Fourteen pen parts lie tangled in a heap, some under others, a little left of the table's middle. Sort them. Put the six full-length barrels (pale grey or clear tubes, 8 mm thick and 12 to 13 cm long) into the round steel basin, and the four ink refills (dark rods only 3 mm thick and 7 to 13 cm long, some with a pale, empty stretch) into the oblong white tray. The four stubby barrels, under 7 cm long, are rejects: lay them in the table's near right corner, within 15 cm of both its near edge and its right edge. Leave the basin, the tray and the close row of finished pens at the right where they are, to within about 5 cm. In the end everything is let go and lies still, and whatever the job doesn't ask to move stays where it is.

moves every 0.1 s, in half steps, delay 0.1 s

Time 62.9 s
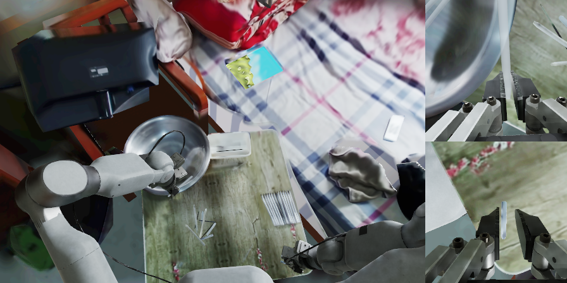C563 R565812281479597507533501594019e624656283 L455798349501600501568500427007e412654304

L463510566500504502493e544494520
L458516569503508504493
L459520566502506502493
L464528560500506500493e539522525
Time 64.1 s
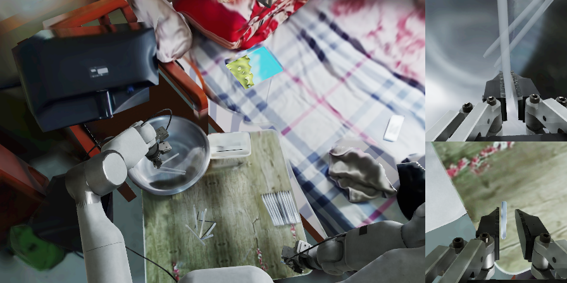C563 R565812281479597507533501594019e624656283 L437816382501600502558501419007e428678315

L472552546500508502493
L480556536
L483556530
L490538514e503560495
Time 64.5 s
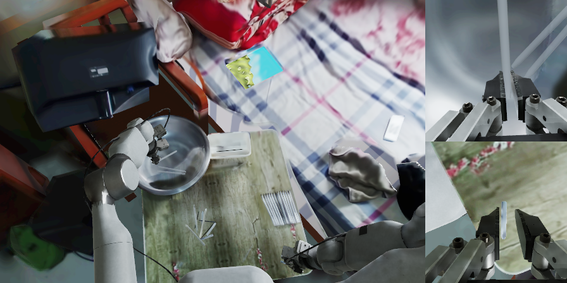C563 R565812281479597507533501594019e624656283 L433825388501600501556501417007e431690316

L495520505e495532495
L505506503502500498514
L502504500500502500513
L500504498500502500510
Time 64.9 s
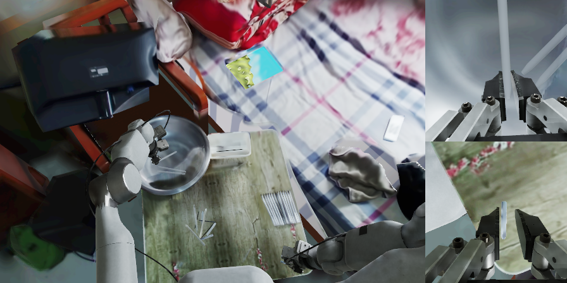C563 R565812281479597507533501594019e624656283 L433827389500600502556502417016e431695316

L500504498
hold
L500502498
hold
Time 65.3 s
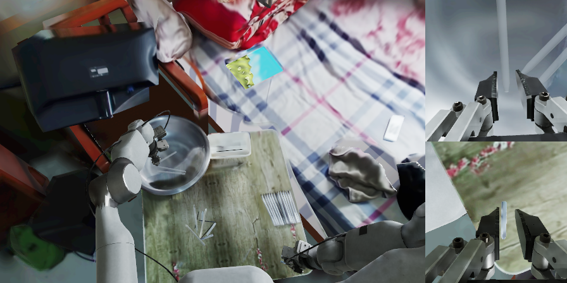C563 R565812281479597507533501594019e624656283 L433828389500600502555502417018e430693316

L502472498
L502444498
L507410495
L514398485
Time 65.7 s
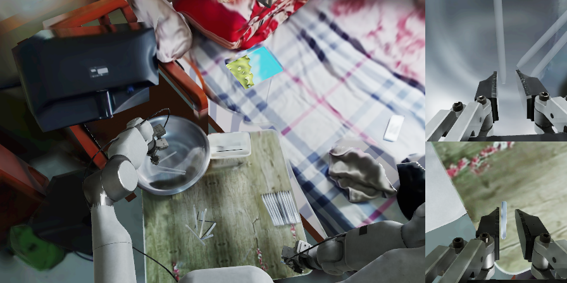C563 R565812281479597507533501594019e624656283 L433819388500600502555502417018e428685315

L524396477
L525398473e467406478
L517438483e475446484
L511478496
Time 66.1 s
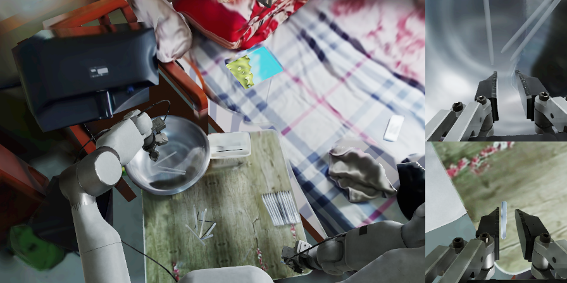C563 R565812281479597507533501594019e624656283 L436801384500600502555502417018e423669313

L503502495
hold
hold
hold
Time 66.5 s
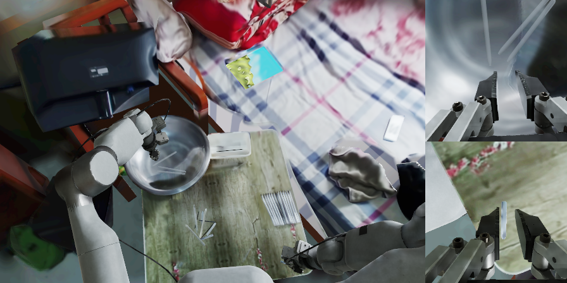C563 R565812281479597507533501594019e624656283 L437801384500600502555502417018e422666312

hold
L514498475500514500500
L527494448500530500500
L536492432498536500500
L536492432498536500500
L536492432498536500500
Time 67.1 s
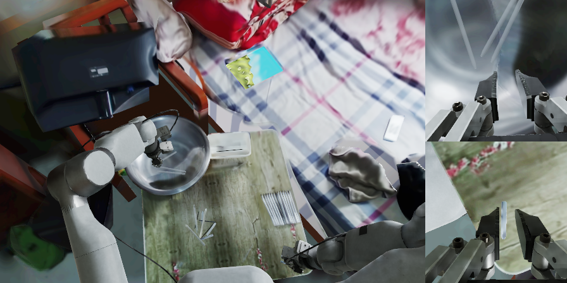C563 R565812281479597507533501594019e624656283 L444800371500600502531502405018e421659310

L534492433498536500500
L534494433498536498500e485472484
L536494430500536498500e481478483
L540496432500536498500
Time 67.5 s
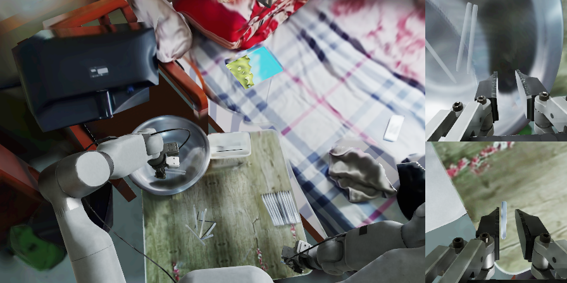C563 R565812281479597507533501594019e624656283 L450799358501600502506502400018e421653307

L542496431498536498500
L538500432498536500500
L534502433500536500500e488492492
L534508431498536500500e485502495
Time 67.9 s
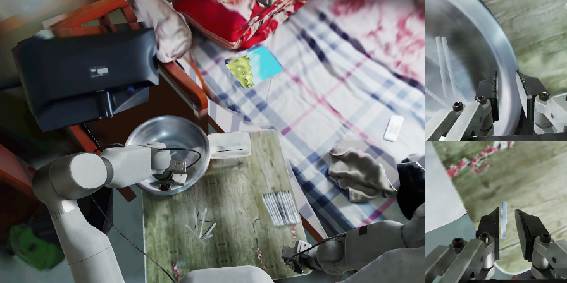C563 R565812281479597507533501594019e624656283 L457799345501600502479502402018e420650306

L538514432498534498500
L538524432498536498500
L536530432498538500500
L530534433498536500500e502526512
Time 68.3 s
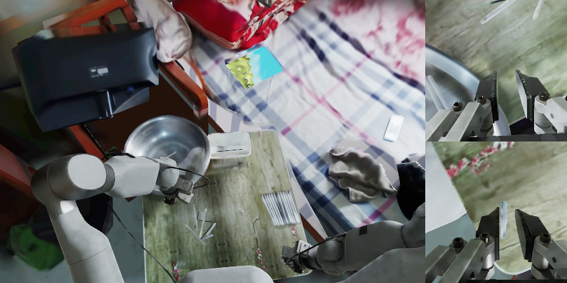C563 R565812281479597507533501594019e624656283 L464804333501600502455502411018e420652307

L530536433498536500500e496534513
L531534439498532498500
L527528448498528498500
L519524460498522500500
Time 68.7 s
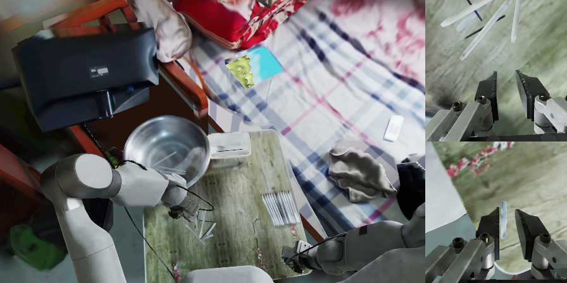C563 R565812281479597507533501594019e624656283 L470809324502600501438502422018e421656309

L510514476498512500500e489526504
L509512480498508500500e478530502
L510512480498506500500
L512514477498508500500
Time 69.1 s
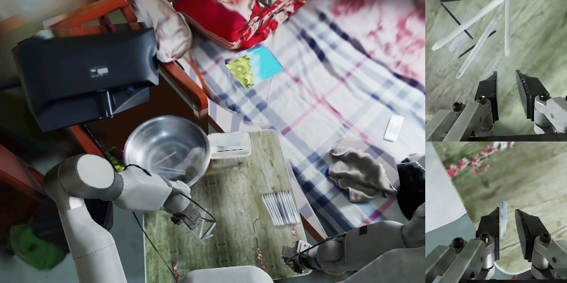C563 R565812281479597507533501594019e624656283 L471812320501600500432501426018e421660310

L509512482500506500500
L507510484500506500500e486522501
L505508485498506500500e482524499
L507508484498504498500
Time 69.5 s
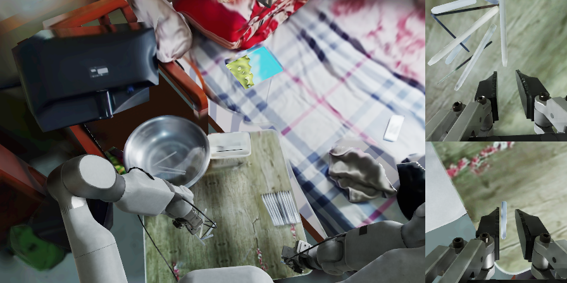C563 R565812281479597507533501594019e624656283 L473814317501600500429501430018e421662311

L508508486500504500500
L504506491
L503502495e496508501
Le494506499
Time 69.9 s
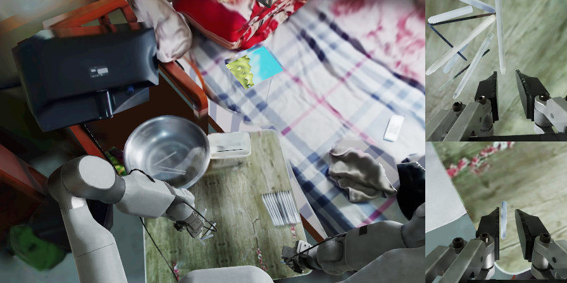C563 R565812281479597507533501594019e624656283 L474815315501600501428501431018e420664311

hold
hold
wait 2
L502526498
L504550497
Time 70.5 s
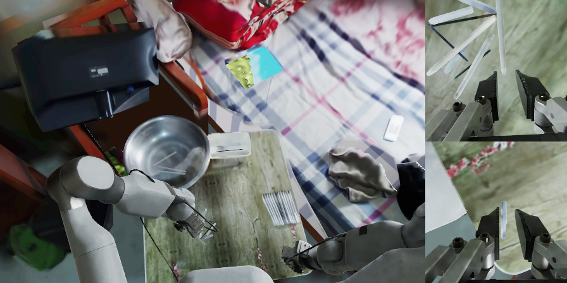C563 R565812281479597507533501594019e624656283 L474818315502600500428501431018e420669312

L504562497
L502560500e495564507
L500544502e488554500
L502530498
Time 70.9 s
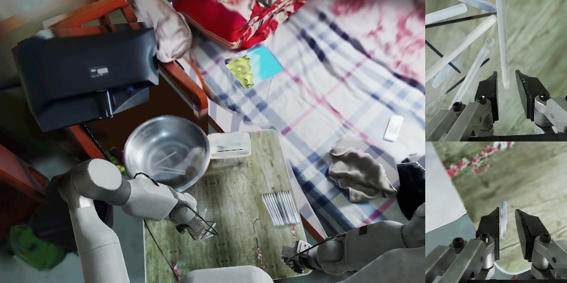C563 R565812281479597507533501594019e624656283 L474828314501600500428501431018e420677313

L502516502
L503510504
L503504504500500500481
L503502504500500500481e493508497
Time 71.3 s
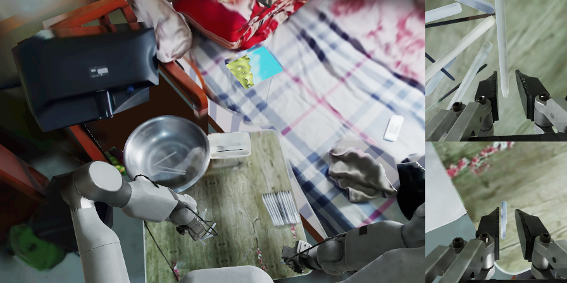C563 R565812281479597507533501594019e624656283 L474830315501600500428501431011e420680313

L502500502500500500489e491506498
L500500502500498498494
L500500502500500500494
L500500502500500500494
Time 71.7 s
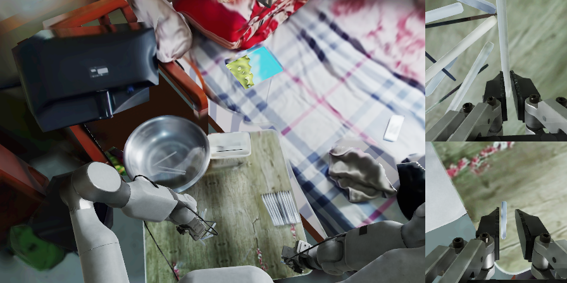C563 R565812281479597507533501594019e624656283 L474830315501600500428501430007e419680313

L500482502
L500462500
L502438502
L502424502
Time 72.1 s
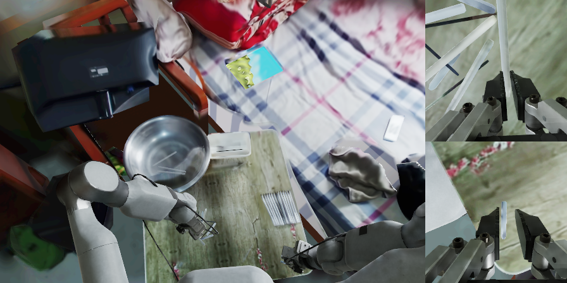C563 R565812281479597507533501594019e624656283 L474824314501600499428500431007e417675311

L502416502
L502416502e469444475
L502448502e477470484
L505482503
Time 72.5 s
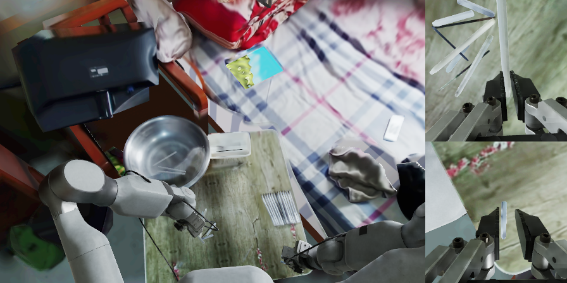C563 R565812281479597507533501594019e624656283 L474810315501600500428501430007e413666308

hold
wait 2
L486490523502492500494
L472480548502484500494
L467476565500480500494
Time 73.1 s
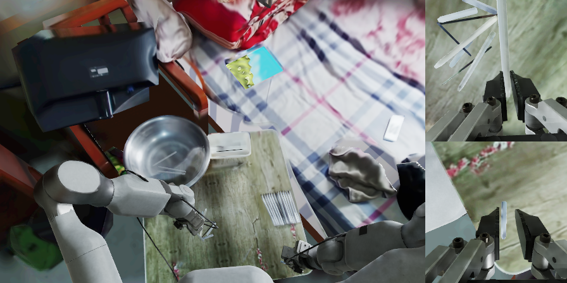C563 R565812281479597507533501594019e624656283 L472808318501600500432501427007e411665307

L468474567502480500494
L468476569502480500494
L467476565500480500494
L466476569502480500494
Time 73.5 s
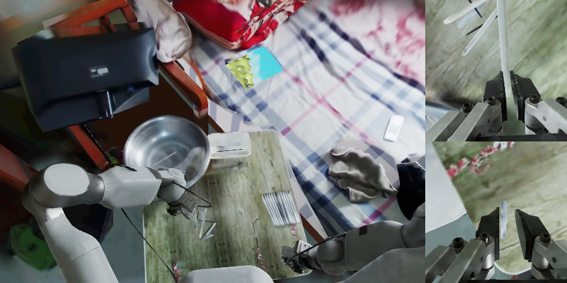C563 R565812281479597507533501594019e624656283 L465803332501600499444500417007e406663303

L466478569502480500494e479504488
L468480571502478500494e482510491
L472484570502478500494
L472488568500480500494
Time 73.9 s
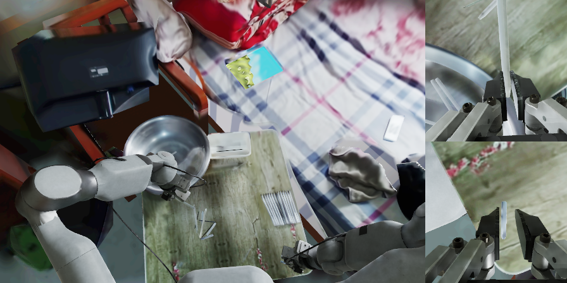C563 R565812281479597507533501594019e624656283 L459799344501600500455501411007e404663302

L470492569500480500494
L473500572502480500494
L477508571502480500494
L482518568500480500494
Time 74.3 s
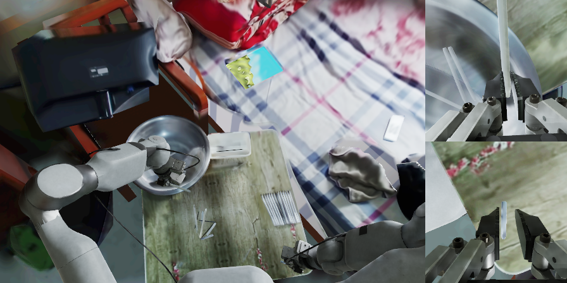C563 R565812281479597507533501594019e624656283 L453799359501600501469501405007e406668304

L486526568500482500494e516548519
L488534565500482500494e518554519
L489540563502480498494
L495544560502478498494
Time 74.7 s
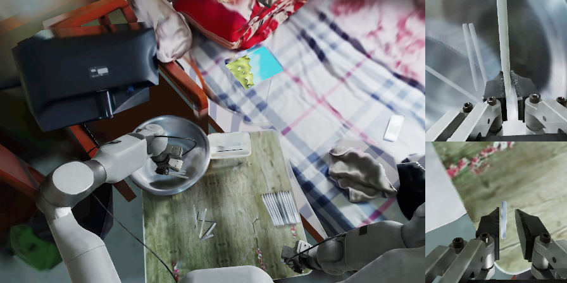C563 R565812281479597507533501594019e624656283 L450805370501600501480501402007e410676308

L494546558500480500494
L496548556500480500494
L496550556500480500494
L495554552500480500494
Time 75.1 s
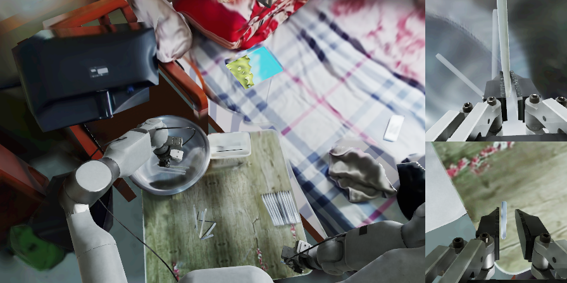C563 R565812281479597507533501594019e624656283 L449816383501600501496501400007e419689312

L497556549500480500494
L495558538500482500494
L495558527502486500494e540576499
L498540513500492500494e522552496
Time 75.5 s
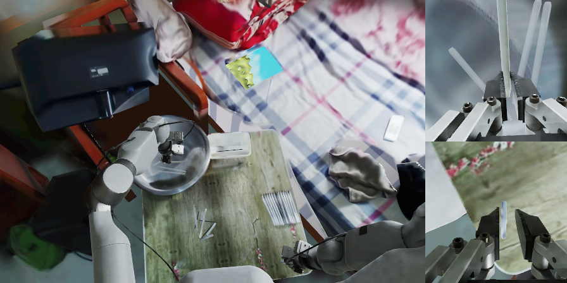C563 R565812281479597507533501594019e624656283 L448825389500600501505501400007e427699314

L503520504
L505504503502500500514
L500502502502500500513
L500500500500500500510
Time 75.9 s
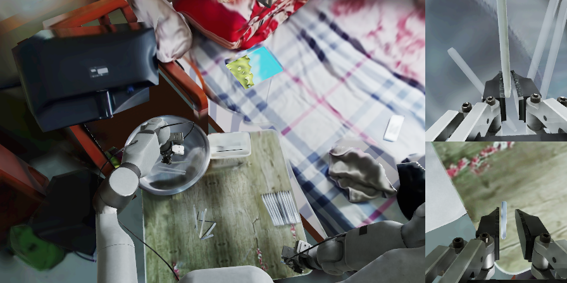C563 R565812281479597507533501594019e624656283 L449828389501600501507501400017e429704313

hold
hold
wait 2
L504472499
L504442497
